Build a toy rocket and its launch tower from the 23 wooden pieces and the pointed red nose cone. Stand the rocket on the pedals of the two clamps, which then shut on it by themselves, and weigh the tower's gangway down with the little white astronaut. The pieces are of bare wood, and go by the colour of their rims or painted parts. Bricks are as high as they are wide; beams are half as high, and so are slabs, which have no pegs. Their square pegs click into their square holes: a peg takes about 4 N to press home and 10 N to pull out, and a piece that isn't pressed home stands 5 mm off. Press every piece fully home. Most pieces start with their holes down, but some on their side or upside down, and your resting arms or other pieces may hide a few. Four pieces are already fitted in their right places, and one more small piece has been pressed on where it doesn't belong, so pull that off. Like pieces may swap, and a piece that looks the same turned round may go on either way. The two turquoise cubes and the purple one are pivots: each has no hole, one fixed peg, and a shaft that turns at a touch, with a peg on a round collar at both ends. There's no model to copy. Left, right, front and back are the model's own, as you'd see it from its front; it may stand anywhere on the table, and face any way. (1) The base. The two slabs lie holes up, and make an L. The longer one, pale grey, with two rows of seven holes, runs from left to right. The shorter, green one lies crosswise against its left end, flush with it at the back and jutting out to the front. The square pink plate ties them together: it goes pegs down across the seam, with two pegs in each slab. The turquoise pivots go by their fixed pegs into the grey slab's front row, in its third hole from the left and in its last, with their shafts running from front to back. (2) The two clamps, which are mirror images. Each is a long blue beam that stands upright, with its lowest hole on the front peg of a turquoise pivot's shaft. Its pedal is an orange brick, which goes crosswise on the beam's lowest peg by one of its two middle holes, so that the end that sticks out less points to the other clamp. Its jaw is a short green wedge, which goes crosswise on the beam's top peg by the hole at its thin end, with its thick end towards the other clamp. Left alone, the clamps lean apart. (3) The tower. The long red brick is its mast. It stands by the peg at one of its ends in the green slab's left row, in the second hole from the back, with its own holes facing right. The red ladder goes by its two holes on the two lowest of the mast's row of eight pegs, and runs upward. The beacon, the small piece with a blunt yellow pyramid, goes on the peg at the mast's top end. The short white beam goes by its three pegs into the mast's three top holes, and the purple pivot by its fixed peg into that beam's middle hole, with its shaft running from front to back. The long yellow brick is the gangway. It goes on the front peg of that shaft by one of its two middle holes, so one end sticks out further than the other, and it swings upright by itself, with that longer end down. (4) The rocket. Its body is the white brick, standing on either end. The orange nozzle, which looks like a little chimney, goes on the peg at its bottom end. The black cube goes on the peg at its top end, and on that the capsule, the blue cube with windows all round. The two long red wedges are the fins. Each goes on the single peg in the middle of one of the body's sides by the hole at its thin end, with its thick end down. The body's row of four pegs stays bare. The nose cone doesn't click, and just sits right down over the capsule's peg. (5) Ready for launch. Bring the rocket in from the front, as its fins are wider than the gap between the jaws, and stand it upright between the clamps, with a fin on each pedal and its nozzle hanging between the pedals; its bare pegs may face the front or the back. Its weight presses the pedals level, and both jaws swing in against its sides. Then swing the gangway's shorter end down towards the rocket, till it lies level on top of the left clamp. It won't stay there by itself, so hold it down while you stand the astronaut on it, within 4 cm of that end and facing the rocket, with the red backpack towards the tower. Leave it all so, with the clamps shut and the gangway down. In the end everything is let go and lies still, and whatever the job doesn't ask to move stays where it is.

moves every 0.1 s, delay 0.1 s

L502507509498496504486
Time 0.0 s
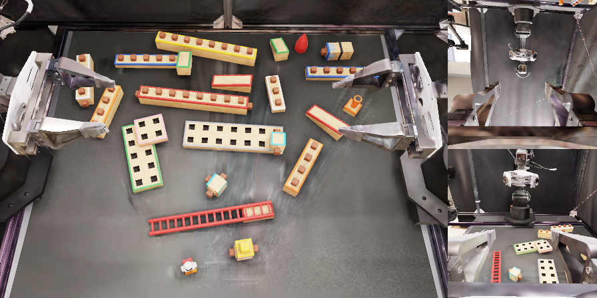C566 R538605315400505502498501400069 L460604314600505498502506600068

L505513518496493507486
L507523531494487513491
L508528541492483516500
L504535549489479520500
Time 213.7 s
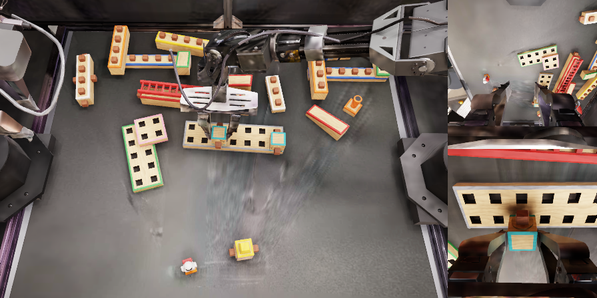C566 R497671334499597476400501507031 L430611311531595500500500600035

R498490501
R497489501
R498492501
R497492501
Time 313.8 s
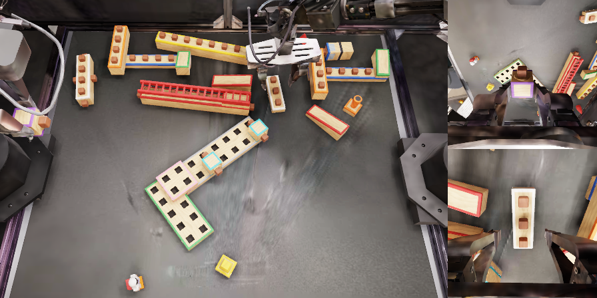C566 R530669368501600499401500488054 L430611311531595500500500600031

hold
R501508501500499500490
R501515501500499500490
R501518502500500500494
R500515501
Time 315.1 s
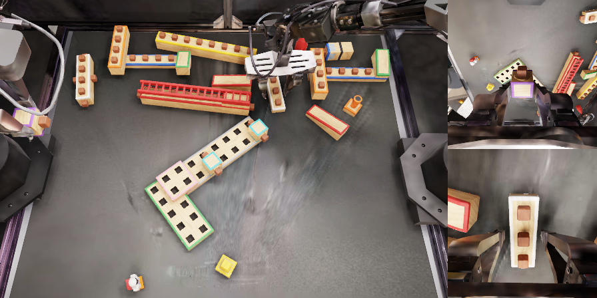C566 R530679368500600499401500487044 L430611311531595500500500600031

R501502500
R500502499
R501502500
R501502499
R500502500
R501503499
R500502500
R501502499
R501503500500500500460
R500502500500500500460
R500502499500500500471
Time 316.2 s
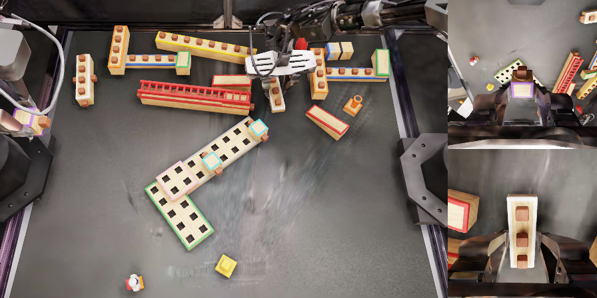C566 R530679368500600499401500487031 L430611311531595500500500600031

R500502499500500500470
R500502499500500500470
R500502499
R500502499
R500502499
R501502499
R500503498
R500502499
R501502499
R500502499
R501491496498499500490 L504500504504505501490
R502479494497499500490 L509500509509509502490
R503468479487496501490 L516500516516516505490
R501458468480494504490 L522497520520521506490
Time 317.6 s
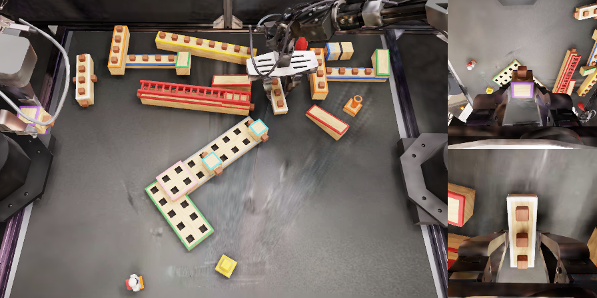C566 R531678365503600494401502485031 L431612313529596505508493599031

R495456457472492509490 L528496522524526509490
R491458450467490513490 L532495523526528510490
R486455450466489518490 L535494521527529511490
R482451453466490522490 L536492518527530511490
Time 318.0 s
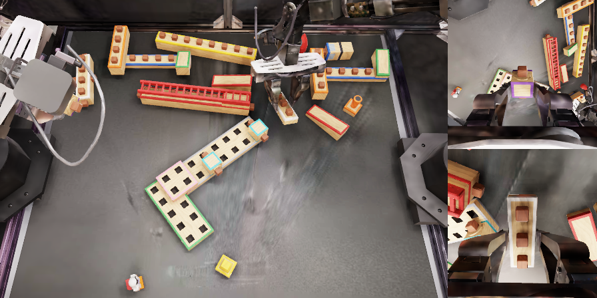C566 R531667349498591459404486475031 L441613321522594525542468585031

R479444460468491527490 L539491515526530512490
R478440465470491530490 L540490512526530513490
R479436473472492532490 L542489509526530513490
R481434478474494534490 L543489505526530514490
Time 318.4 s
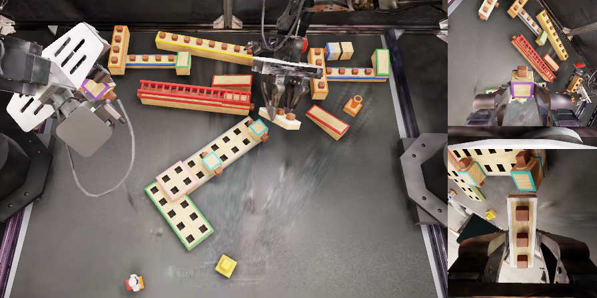C566 R526652335481565426418448476031 L454612327519586547576457549031

R482431486476496537490 L544488502526529514490
R485430492478497539490 L544488499527528514490
R489430498481499540490 L545487495527527515490
R492430502482501541490 L545487491527527516490
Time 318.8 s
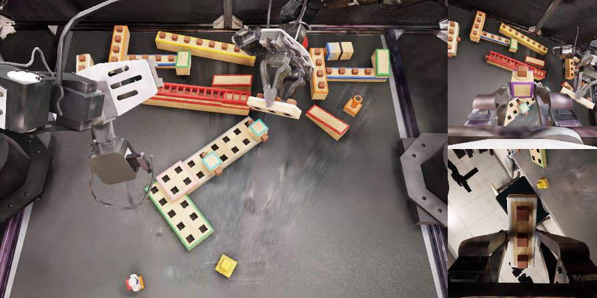C566 R520631330465529411449414492031 L469610328523572565594467504031

R495431508484503542490 L544487488526525515490
R498432512486504542490 L542488486525524514490
R485447515489505537490 L538490490521520512490
R472461516491505532490 L535491496518517509490
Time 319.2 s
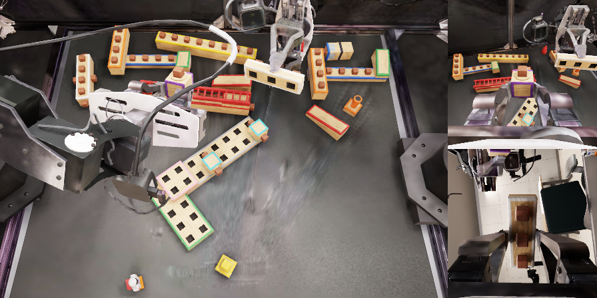C566 R517611333456494410494401510031 L484609325531556577594493467031

R462482509494503520490 L529492504513512505490
R459495501497501512490 L523493510509508503490
R465501494499499507490 L513492510505503500490
R472501493500499505490 L506490507
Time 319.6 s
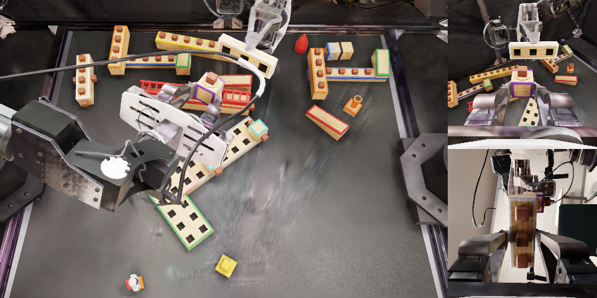C566 R504608337454479414514402517031 L495610326538546580588509453031

R484496496500499504490 L502489503
R493493497500499504490 L500489502
R498491498500499503490 L500489501
R499490498500500503490 L500491501
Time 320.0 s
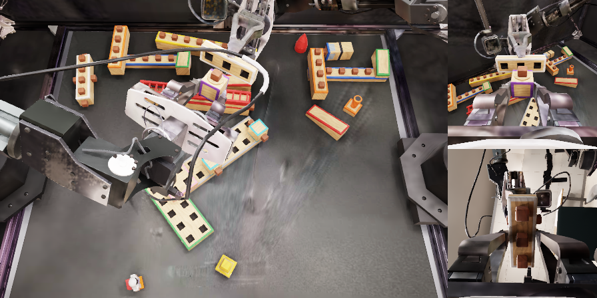C566 R500610337455478414515403517031 L495610326538546580588509453031

R499490497500499504490 L499492501
R500490497500499504490 L498494502
R500492497501499503490 L498496501
R500493497 L499497501
